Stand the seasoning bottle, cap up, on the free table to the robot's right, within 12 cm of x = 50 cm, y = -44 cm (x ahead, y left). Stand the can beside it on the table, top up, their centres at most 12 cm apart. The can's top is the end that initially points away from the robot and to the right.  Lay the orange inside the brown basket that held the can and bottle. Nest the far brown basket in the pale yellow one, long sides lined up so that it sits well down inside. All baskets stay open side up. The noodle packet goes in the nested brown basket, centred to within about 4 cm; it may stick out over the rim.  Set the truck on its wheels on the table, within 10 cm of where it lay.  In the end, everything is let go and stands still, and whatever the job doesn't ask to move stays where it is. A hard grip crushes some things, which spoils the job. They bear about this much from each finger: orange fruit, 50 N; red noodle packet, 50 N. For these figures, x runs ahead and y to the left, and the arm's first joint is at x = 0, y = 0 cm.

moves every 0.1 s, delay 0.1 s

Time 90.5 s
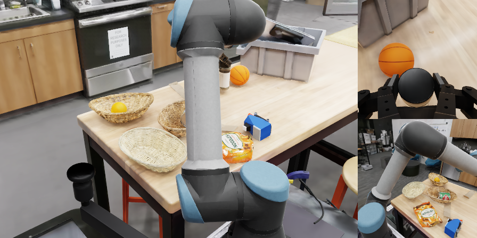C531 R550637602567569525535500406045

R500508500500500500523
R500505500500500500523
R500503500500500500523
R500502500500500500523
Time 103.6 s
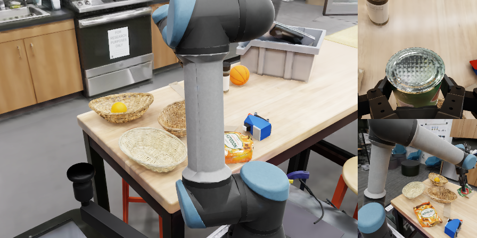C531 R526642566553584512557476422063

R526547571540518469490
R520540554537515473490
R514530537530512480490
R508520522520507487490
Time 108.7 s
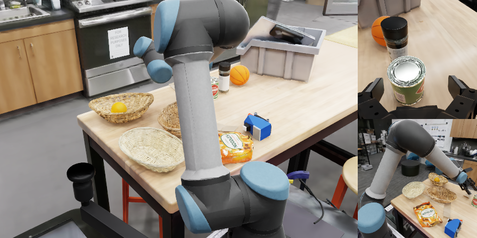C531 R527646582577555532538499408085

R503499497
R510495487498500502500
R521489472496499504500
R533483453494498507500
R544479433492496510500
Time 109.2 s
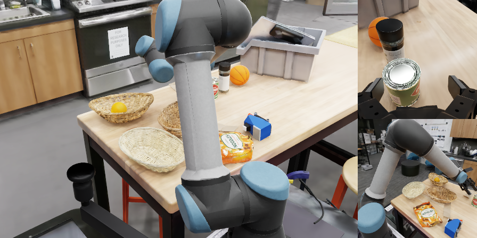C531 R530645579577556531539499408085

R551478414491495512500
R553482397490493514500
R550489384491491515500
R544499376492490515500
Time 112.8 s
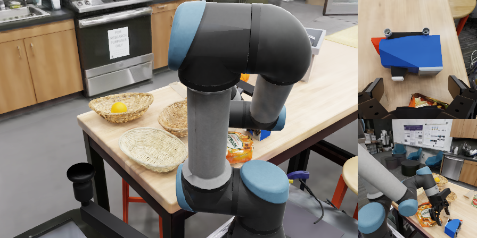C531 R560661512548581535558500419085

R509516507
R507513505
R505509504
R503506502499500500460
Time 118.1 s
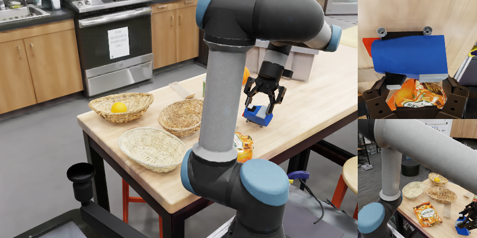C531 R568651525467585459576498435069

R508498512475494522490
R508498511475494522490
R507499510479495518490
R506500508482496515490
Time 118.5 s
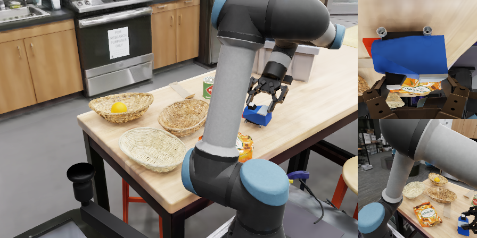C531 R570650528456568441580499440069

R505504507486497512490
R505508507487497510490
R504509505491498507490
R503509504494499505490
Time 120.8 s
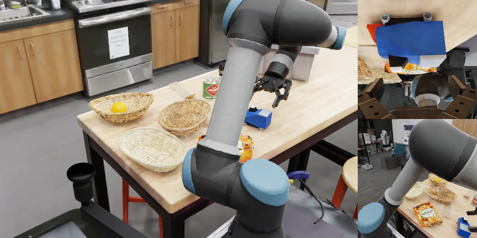C531 R571647531451550429582500443085

R471462504513492497500
R477471503510494497500
R486482501506496499500
R492490500503498499500
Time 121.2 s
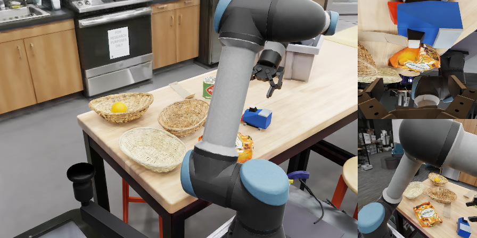C531 R565639533456558431586503448085

R496494499
R498496499
R499497499
hold
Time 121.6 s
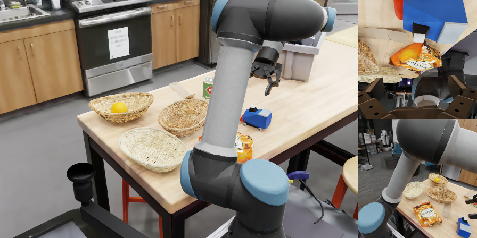C531 R564637533458560432586504450085

hold
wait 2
R497503502501499499500
R485508510504496496500
R466515522508491492500
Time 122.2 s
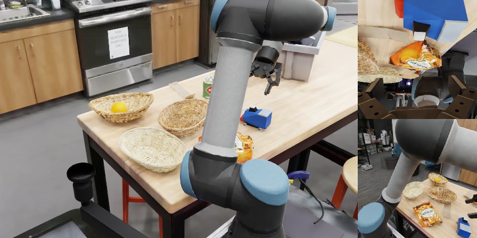C531 R564637533458560432587504450085

R441522534514486488500
R414528546520480484500
R386530553526476482500
R404524542522481486500
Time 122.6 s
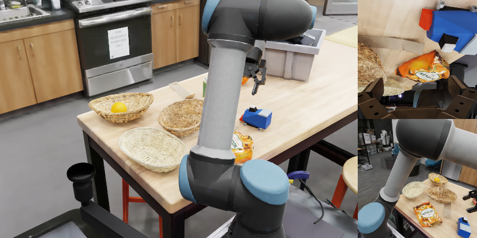C531 R551642540471570435592500460085

R384522542526479486500
R363518538530478488500
R387513528525482491500
R364509523529480493500
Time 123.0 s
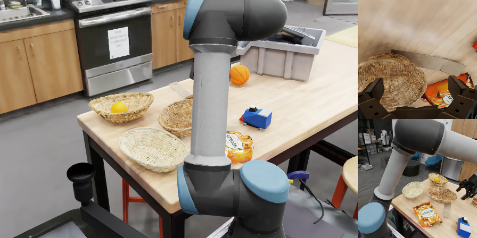C531 R524648551492585449597495477085

R398505514521485496500
R376501507525483498500
R359497498528482500500
R384497495523486501500
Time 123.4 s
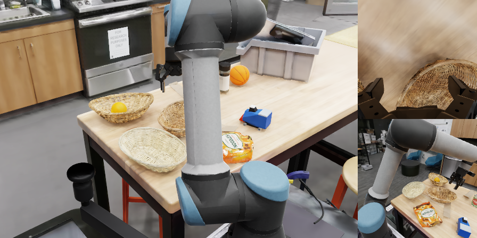C531 R495649555502594467599494490085

R373493486524485503500
R377490479523486504500
R384489475521487505500
R405490476517490505500
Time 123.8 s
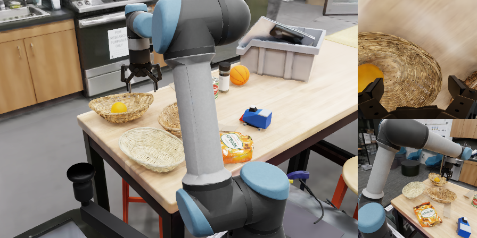C531 R465648553503599488600497502085

R435492482511493504500
R461495488507496503500
R480497493503498501500
R491499497
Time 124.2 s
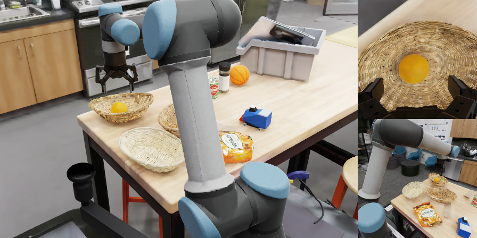C531 R446646548500600499600500509085

R496500499
R498500500
hold
hold
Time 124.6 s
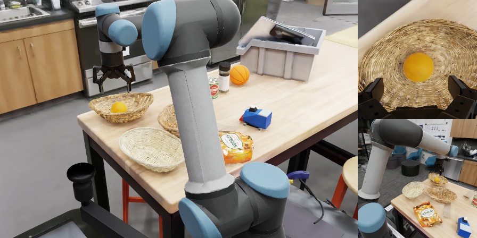C531 R445646547500600500600500510085

hold
hold
hold
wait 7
R501506500500500500485
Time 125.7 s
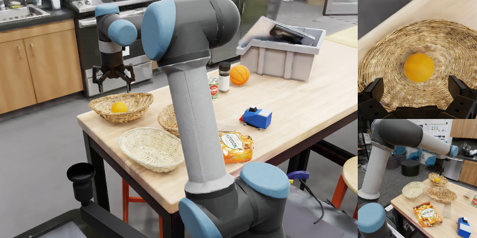C531 R445646548501600500600500509085

R502512500500500500485
R504517500500500500485
R504521499
R505523499500500500494
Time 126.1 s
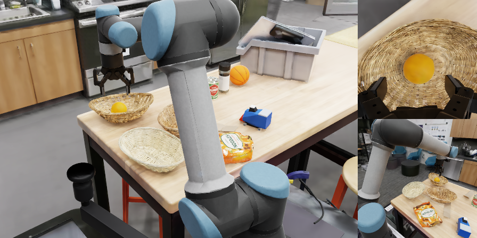C531 R445648548500600500600500509073

R505524499
R504524499
R503525500
R502525500
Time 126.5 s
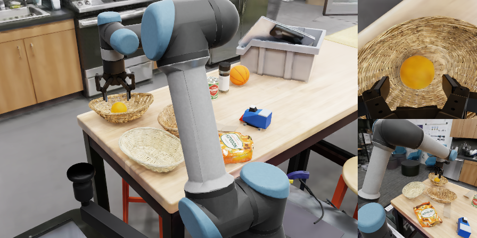C531 R446653547500600500600500509070

R502526500
R502526500
R502525500
R501520500
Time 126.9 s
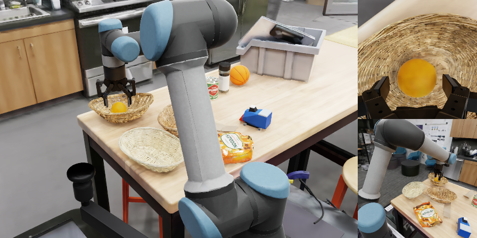C531 R446659547500600500600500510070

R501516500
R501511500500500500460
R501507500500500500460
R501504499500500500460
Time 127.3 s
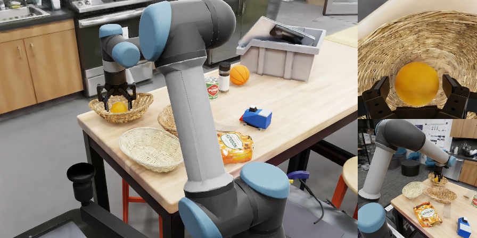C531 R446663547500600500600500510070

R501503499
R501502499500500500460
R501501500500500500460
R501501500500500500460
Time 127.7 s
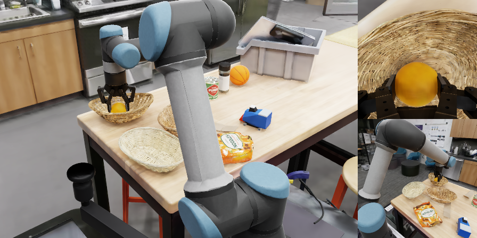C531 R446664547500600500600500510049

R501501500500500500460
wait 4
R502491499
R503482499
R510474497
R516467495
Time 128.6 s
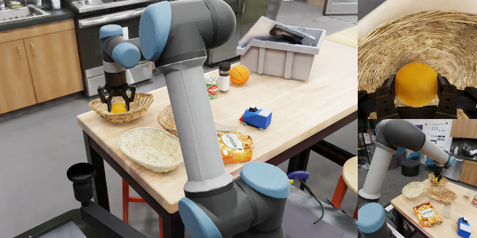C531 R447663547500600500600500510049

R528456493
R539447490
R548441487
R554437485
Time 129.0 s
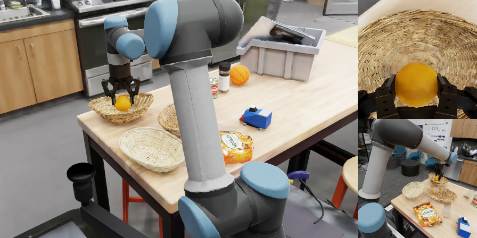C531 R452654546501600499600499510051

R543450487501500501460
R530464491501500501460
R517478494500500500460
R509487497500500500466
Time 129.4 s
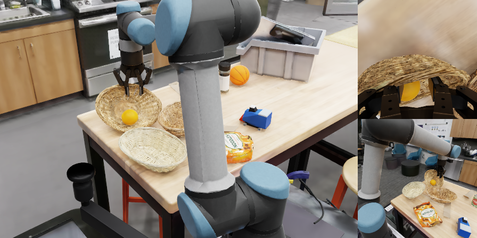C531 R463643543500600500600500510031

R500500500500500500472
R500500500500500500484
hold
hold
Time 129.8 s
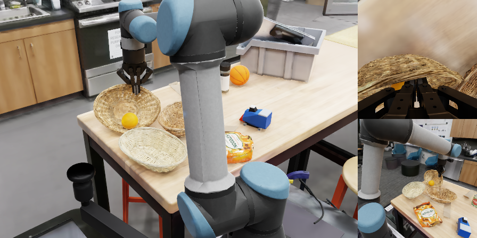C531 R464641543500600499600500510001

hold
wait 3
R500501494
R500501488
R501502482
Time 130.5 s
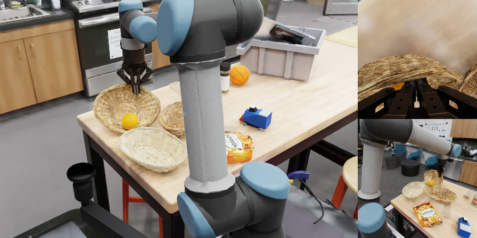C531 R464642542500600499600500510001

R501500481
R499501480504497501518
R496503480507495501518
R496502484507495502518
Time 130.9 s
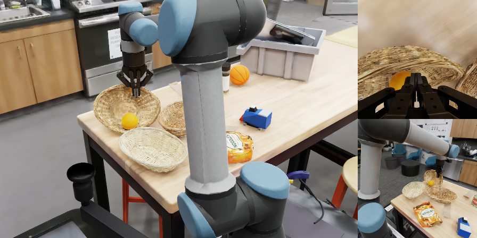C531 R464643538500600500600500510001

R494503485508494502538
R493504486508494502529
R493504486508494502520
R493504486508494501520
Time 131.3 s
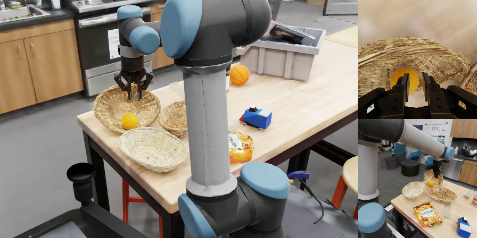C531 R463644535499600506599500514024

R493503487508494501532
R494503488507495501521
R494503489507495501521
R495502490506496501521
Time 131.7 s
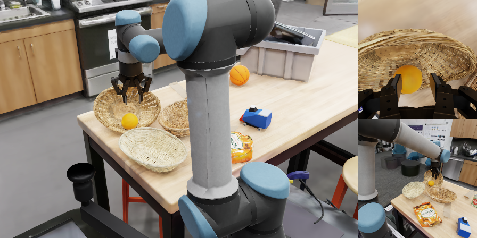C531 R462645532497599512598500519044

R495502491506496501512
R496501491505496501500
R496501493504497501500
R496501493504497501520
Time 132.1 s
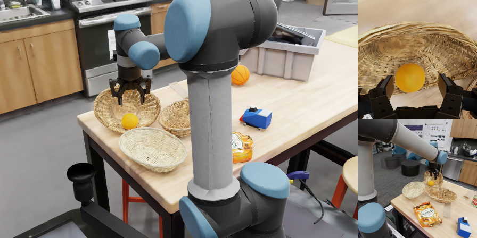C531 R461646530496599516598500522060

R497500494504497501520
R497500494503497501520
R497500494503498501520
R497500495503498501511
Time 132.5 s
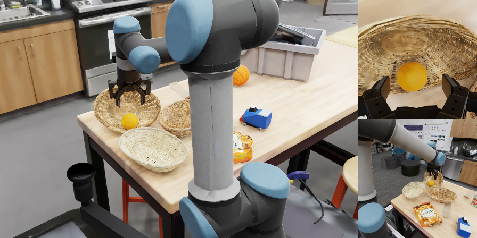C531 R460647528495598519597500524074

R497500495503498501500
R497499496503498501500
R498499496503498500500
R498499496502498500500
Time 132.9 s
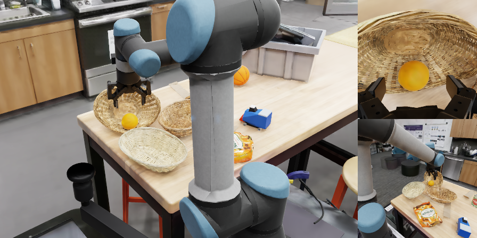C531 R459648528494598521597500525080

R498499496502498500500
R498499496
R497499495502498501500
R497499495503498501500
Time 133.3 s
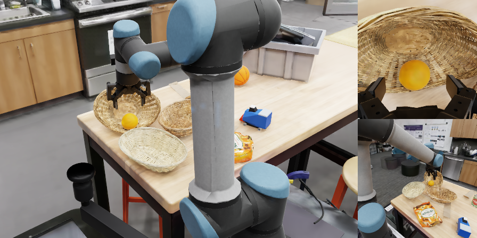C531 R459648527494597522596500527080

R497499495503498501500
R498499496503498500500
R498499497
R499499498
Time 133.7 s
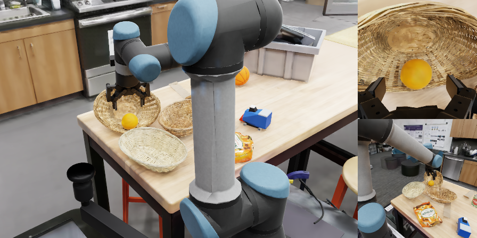C531 R459648526493597524596500528080

R499498499
R499498499
R499498499
hold
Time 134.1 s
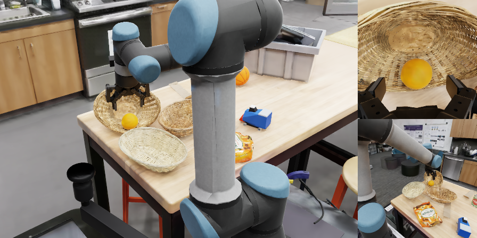C531 R458648526493597525596499529080

hold
hold
hold
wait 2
R501506500499500501490
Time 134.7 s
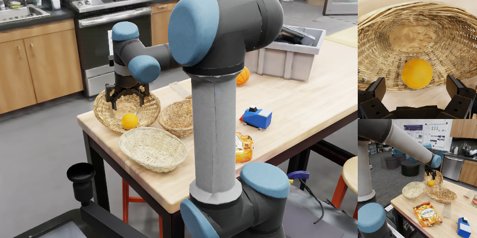C531 R458648525493597525596499529080

R501512500499500501490
R501518500499500500490
R502523500
R502526500
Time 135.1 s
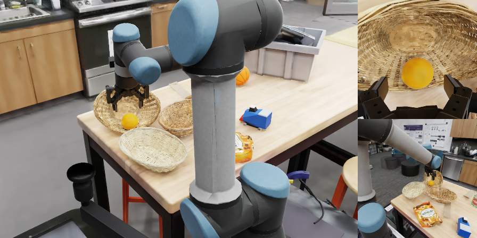C531 R458650525492597525596500529072

R502523500
R501523502
R500523503
R500525505
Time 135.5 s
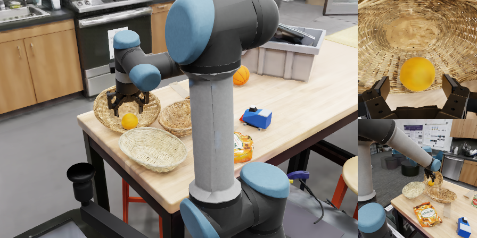C531 R458655525493597525596500529070

R500526506
R500527506
R500525506
R500521505
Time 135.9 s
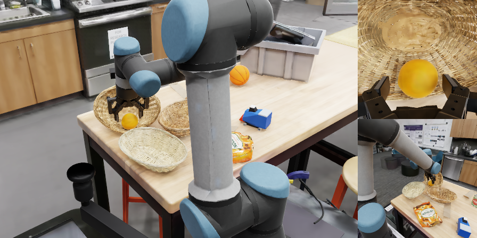C531 R458660526493597525596500529070

R501517504
R501512503500501500460
R501509502500501500460
R501506502500501500460
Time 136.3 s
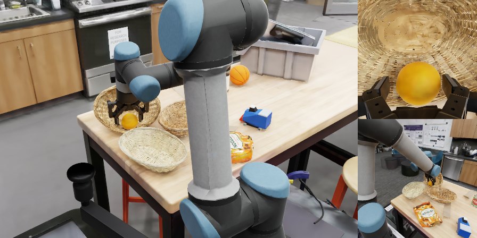C531 R458663527493597525596500529070

R501505502
R501504501500500500460
R502504501499500500460
R502504501499500500460
